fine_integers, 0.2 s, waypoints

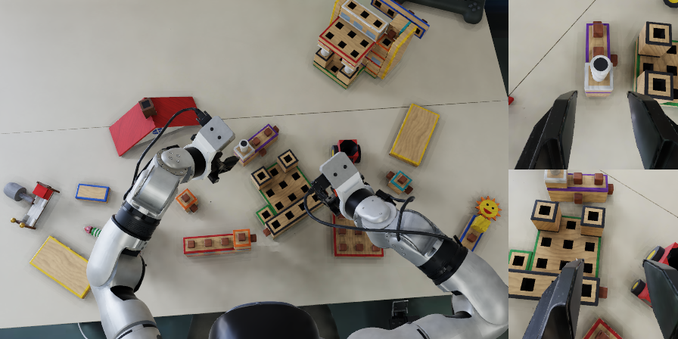R 318 -137 117, 66 35 -66, 55 -83 11, 44. L 388 36 98, 41 -57 -71, -81 -59 1, 38. Camera 69 12 950, 31 -2 -95, -8 -100 0
31819,-13697,11704,-26059,-8581,-12153,4422,38837,3614,9824,23335,-11858,9507,3790

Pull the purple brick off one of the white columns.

31817,-13685,11707,-26064,-8587,-12161,4378,39288,3152,9446,23378,-11861,9663,3766
